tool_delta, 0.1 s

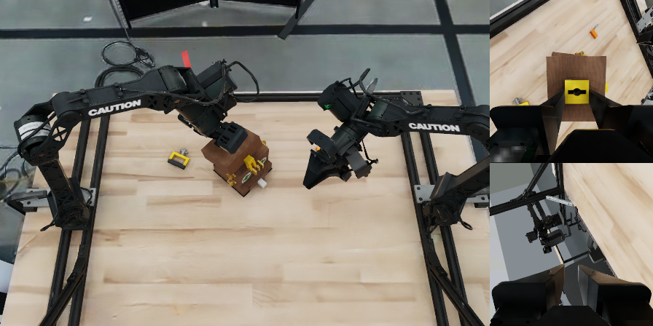R 132 826 333, -65 29 -70, 41 91 0, 14. L -55 849 450, 42 91 -4, 69 -35 -64, 36. Camera 1022, -1 91 42, 100 1 0

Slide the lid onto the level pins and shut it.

R500500500500500500501 L501500500500500500464
